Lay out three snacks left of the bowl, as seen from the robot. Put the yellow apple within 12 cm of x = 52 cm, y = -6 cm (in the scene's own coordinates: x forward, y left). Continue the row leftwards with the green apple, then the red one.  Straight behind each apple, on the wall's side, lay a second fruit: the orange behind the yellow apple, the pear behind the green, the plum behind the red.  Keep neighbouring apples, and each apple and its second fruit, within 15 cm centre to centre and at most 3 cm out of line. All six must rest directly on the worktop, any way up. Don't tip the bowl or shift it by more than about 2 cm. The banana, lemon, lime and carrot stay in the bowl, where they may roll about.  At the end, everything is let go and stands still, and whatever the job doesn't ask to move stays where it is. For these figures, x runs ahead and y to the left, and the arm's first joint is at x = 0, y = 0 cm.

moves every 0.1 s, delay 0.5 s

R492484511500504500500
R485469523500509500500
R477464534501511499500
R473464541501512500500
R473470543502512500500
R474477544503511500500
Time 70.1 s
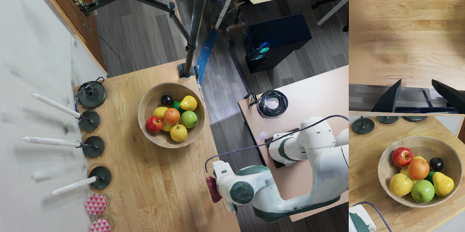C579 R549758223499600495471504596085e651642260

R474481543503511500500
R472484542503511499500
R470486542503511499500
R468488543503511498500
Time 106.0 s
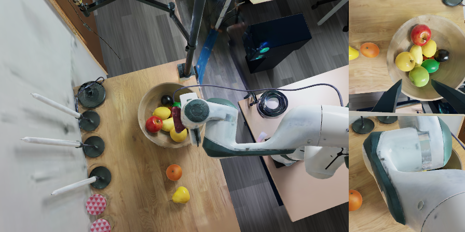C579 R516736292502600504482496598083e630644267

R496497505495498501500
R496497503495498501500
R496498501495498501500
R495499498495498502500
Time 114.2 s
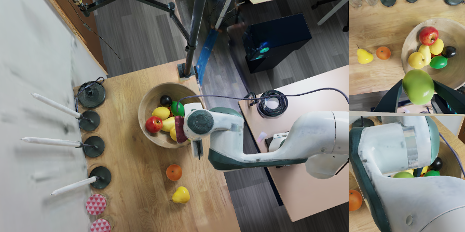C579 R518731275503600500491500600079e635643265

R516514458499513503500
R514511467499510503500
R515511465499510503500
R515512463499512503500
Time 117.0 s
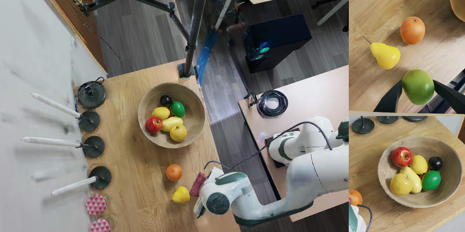C579 R534762219502600501546499589079e632644257

R503508498500502502500
R503507498500502502500
R503505498500502502500
R503505498
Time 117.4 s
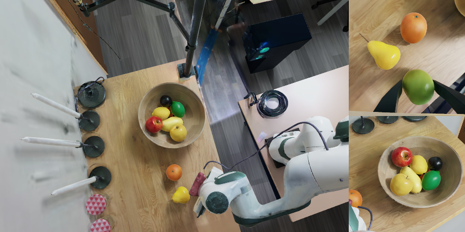C579 R534765219502600500546499589079e631644257

R502505498500502502514
R502505498500502502506
R503505498
R503503500
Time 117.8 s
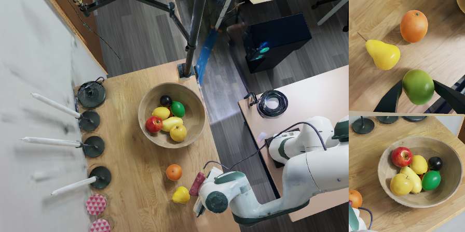C579 R534766218502600500546499589079e630644257

R502501501
R500499502
R499498502
R500498502
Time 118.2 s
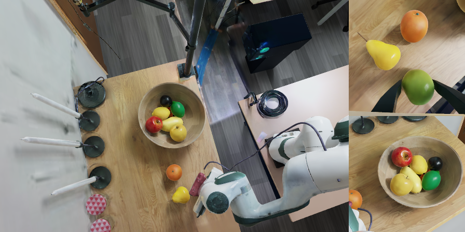C579 R534766218500600500547500588083e630644256

R500498501
R500498500
R500498500
R500498500
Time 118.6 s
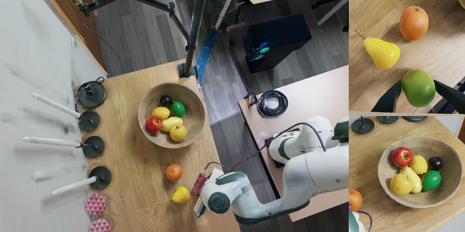C579 R534767218500600500547500588083e630644256

R500498500
R500498500
R500498500
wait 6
R501477500
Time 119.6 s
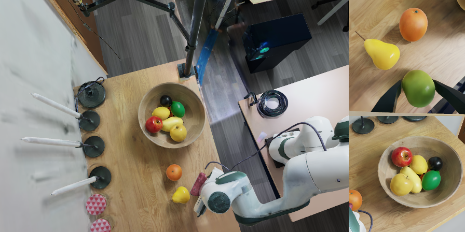C579 R534767218500600500547500588083e631644256

R501455500
R498435505500504500500
R495424509499508500500
R491438520498511500500
R487457527496514499500
R483476532495514498500
R480490535495515497500
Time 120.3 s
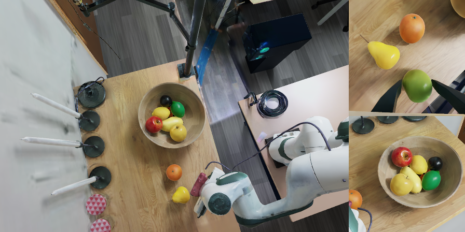C579 R534759219500600502548498588083e635643257

R477496536495515497500
R476499536495515497500
R480501522495511498500
R478502522496511498500
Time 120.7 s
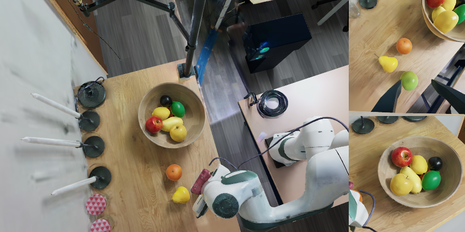C579 R531741226497600504555498583083e643642258

R477502524496512497500
R474501531496513497500
R477502525496510497500
R475502528497510498500
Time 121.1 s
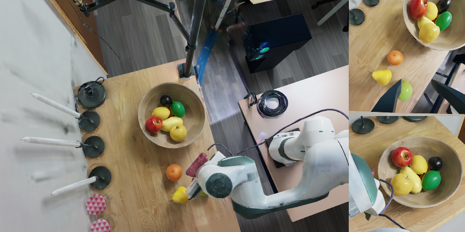C579 R526738239498600503566499575083e642642260

R474502529497511498500
R473501534497513498500
R477503526498510498500
R476503529498510498500
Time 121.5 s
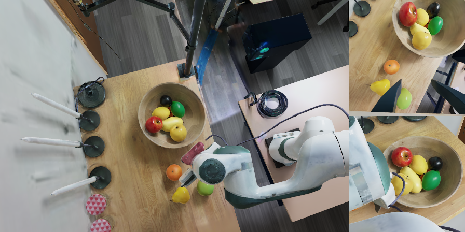C579 R521736250498600502574500567083e639642261

R474503532498511498500
R473502535498512498500
R476503530498509498500
R477504527499508498500
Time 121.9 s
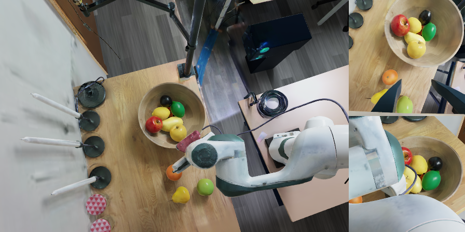C579 R517735258498600502580501560083e636643262

R479504522499507498500
R481504520499507498500
R482504518499506498500
R484505517499505498500
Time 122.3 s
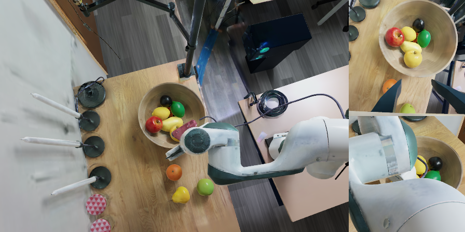C579 R512734269498600501586501550083e631644264

R485506515499504498500
R487506513499504498500
R487506512499504498500
R487506511499504498500
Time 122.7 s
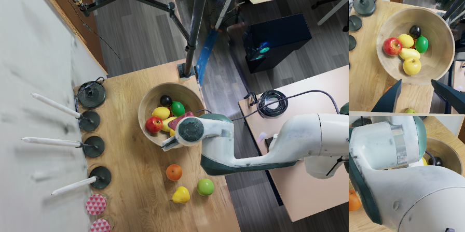C579 R508733275498600501589501545083e627645266

R487506511499504498500
R489507509499503498500
R490507507
R491507505
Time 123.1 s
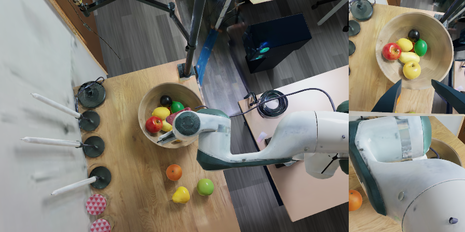C579 R507733278498600501591501542083e625645266

R492507504
R492507503
R493507503
R493507503
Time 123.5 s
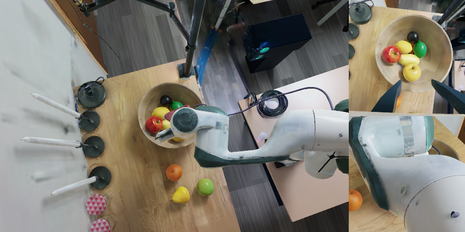C579 R505732280499600501592501540083e624646267

R494505502
R496503500
R499500498
R501498497
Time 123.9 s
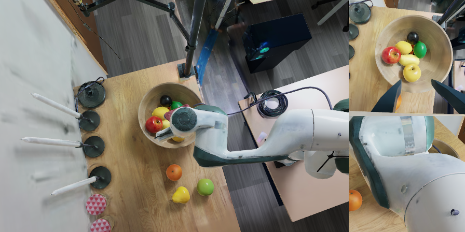C579 R505733281499600500592500539083e623646267

R502497498
R502498499
R503498500
R503499500
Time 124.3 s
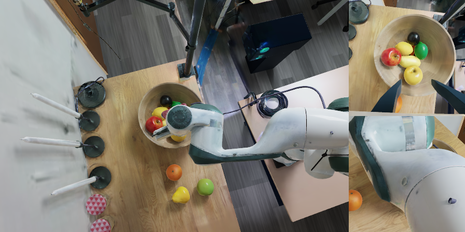C579 R503735282501600500592499539083e620647268

R503499500
R503499499
R503499499
R503499499
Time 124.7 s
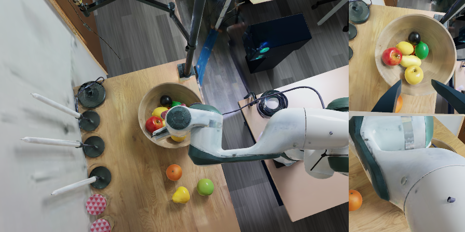C579 R503734281501600500592499539083e620647268

R503500499
R503500499
R502501499
R502501499
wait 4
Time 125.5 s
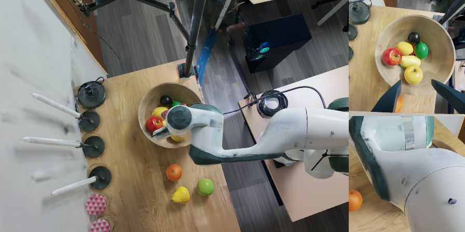C579 R503734281500600500592500539083e620647268

hold
R498508500500493501500
R498516501500487501500
R498523502500481501500
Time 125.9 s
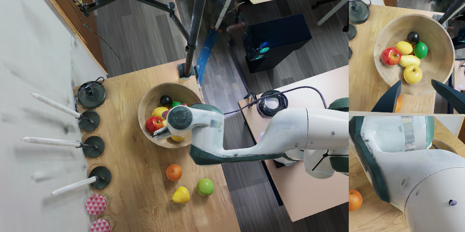C579 R504734281501600500592499539083e621647268

R498527503500478500500
R498531503500482500500
R496534504500486500500
R495537504500491500500
R494538504500494500500
R493533504501496500500
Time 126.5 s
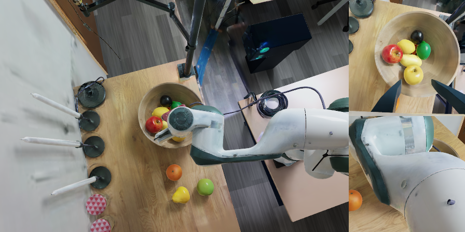C579 R504739281500600500586500551083e621647268

R493528504501496500500
R493520504501497500500
R494514505501497500500
R494509505501497500500
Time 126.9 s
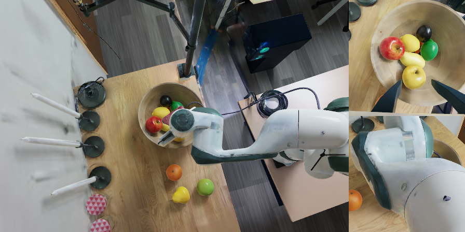C579 R505747281500600499581501559083e619647268

R494507505501497500500
R494506505501497500500
R494506505501497500500
R494506505501497499500
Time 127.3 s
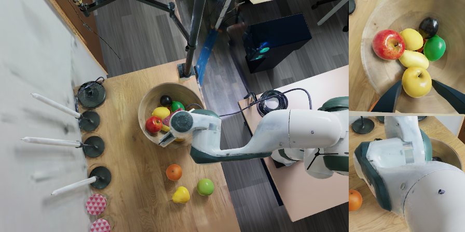C579 R505753280500600499581501559083e617648268

R494506505501497499500
R494506505501497500495
R494504504501498500495
R495502504501499500490
R496500502501500500490
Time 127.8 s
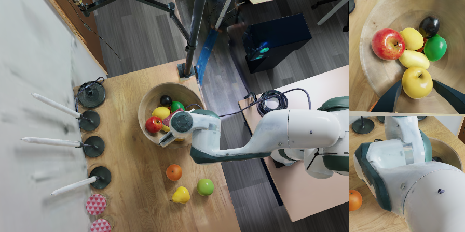C579 R505754280499600499580501559083e617648269

R497499502501500500490
R499498501501500500490
R500498500500500500495
R501499500500500499495
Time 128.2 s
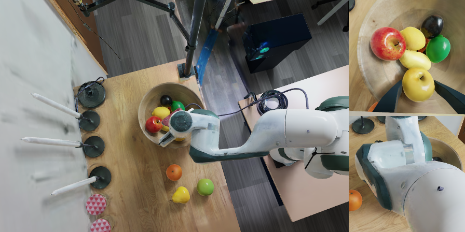C579 R504756281500600499579501561079e616649269

R501490499500500499495
R502481499500500499505
R503463498
R504449497
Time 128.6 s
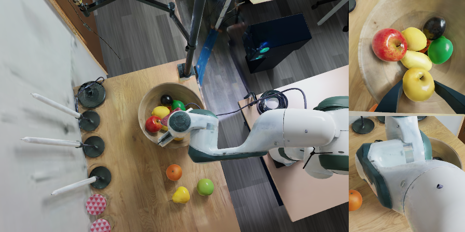C579 R503756282499600500579501562077e615649269

R510438489
R515434482
R523438470
R528444461
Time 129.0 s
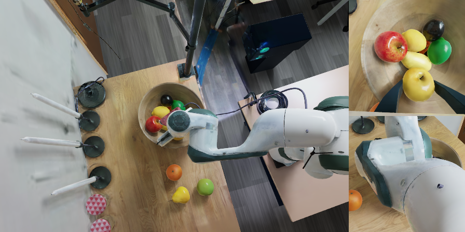C579 R502753282500600500579500562077e616649269

R524464467
R518480476
R513494486498503500500
R510502492498503500500
